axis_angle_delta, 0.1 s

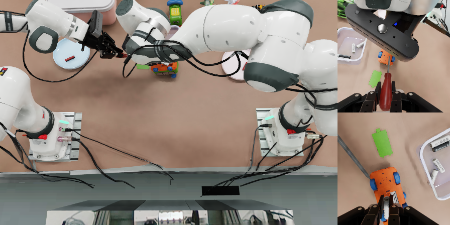R 282 27 106, -1 -27 -96, 92 -39 10, 13. L 290 197 164, -10 -71 -70, -97 -8 23, 23. Camera -242 -14 1030, 28 0 -96, -2 -100 -1

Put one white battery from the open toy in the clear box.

right position: 0.7 0.2 1.3; rotation: -0.77 -0.59 0.23 1.3; gripper: 0.0
left position: 0.0 0.0 0.0; gripper: 0.0
